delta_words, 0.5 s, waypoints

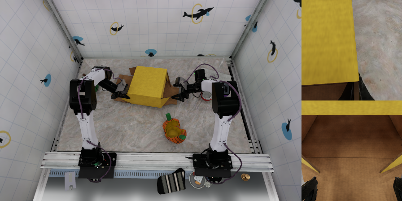R 122 893 582, -86 48 17, 20 2 98, 91. L -167 867 527, 74 64 -21, -27 0 -96, 3. Camera 946, -3 87 50, 100 3 0

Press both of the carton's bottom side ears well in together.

R left 1 down 3 near 9 tipleft 1 open 1 L close 3
